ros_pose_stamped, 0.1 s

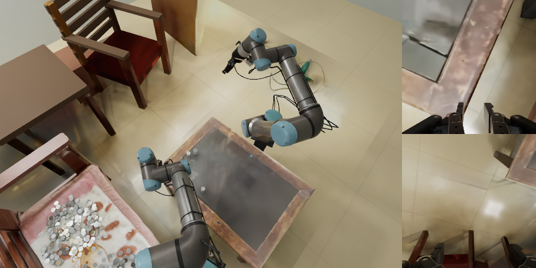R 380 -533 428, 48 1 -88, -3 100 -1, 88. L 467 178 158, -1 -2 -100, -15 99 -2, 32. Camera 51 436 1373, 23 -44 -87, -89 -46 0
right_pose: {position: {x: 0.3804, y: -0.5329, z: 0.4276}, orientation: {x: -0.016, y: 0.969, z: -0.001, w: 0.248}}
right_gripper: {position: 0.0876}
left_pose: {position: {x: 0.4674, y: 0.1782, z: 0.1580}, orientation: {x: 0.076, y: -0.997, z: 0.011, w: 0.005}}
left_gripper: {position: 0.0317}

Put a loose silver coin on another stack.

left_pose: {position: {x: 0.5121, y: 0.2906, z: 0.1387}, orientation: {x: 0.088, y: -0.996, z: 0.017, w: 0.007}}
left_gripper: {position: 0.0315}
